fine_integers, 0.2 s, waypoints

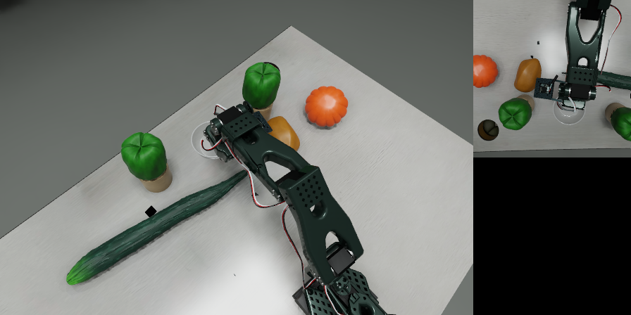R 307 -21 33, 20 -1 -98, -97 16 -20, 4. Camera 74 139 553, 34 -30 -89, -64 -77 2
30724,-2062,3345,-19327,22708,-2071,424

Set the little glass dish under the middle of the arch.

30655,-1867,2454,-19282,22653,-2161,0
